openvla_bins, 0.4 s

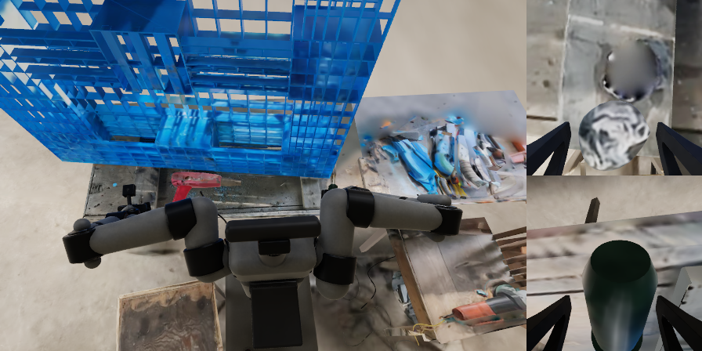R 286 102 1279, 5 14 99, -99 -8 6, 69. L -484 138 1243, -6 -4 100, 99 -13 5, 68. Camera 1202, -1 -46 -89

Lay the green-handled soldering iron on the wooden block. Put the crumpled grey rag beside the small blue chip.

128 128 128 128 128 128 199 128 128 129 128 128 128 196
